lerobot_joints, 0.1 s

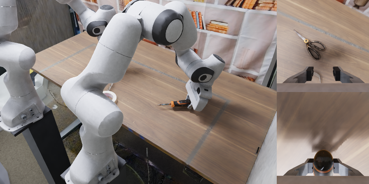R joints -10 36 -7 -114 17 130 66, 513 -383 33, -26 25 -93, -76 -64 4, 36. L joints 18 19 -30 -133 21 158 -7, 537 115 143, 17 -5 -98, 38 -92 11, 42. Camera -321 -679 845, 60 45 -66, 60 -80 1
{"right_j1.pos": -10.3, "right_j2.pos": 36.2, "right_j3.pos": -6.6, "right_j4.pos": -114.1, "right_j5.pos": 17.3, "right_j6.pos": 129.8, "right_j7.pos": 65.7, "right_grip.pos": 46, "left_j1.pos": 17.8, "left_j2.pos": 18.5, "left_j3.pos": -29.8, "left_j4.pos": -133.1, "left_j5.pos": 21.1, "left_j6.pos": 158.0, "left_j7.pos": -6.8, "left_grip.pos": 54}

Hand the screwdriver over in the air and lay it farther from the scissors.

{"right_j1.pos": -11.8, "right_j2.pos": 37.8, "right_j3.pos": -5.0, "right_j4.pos": -113.5, "right_j5.pos": 19.6, "right_j6.pos": 131.7, "right_j7.pos": 63.1, "right_grip.pos": 33, "left_j1.pos": 15.1, "left_j2.pos": 22.1, "left_j3.pos": -24.3, "left_j4.pos": -128.4, "left_j5.pos": 20.7, "left_j6.pos": 154.7, "left_j7.pos": -18.3, "left_grip.pos": 56}
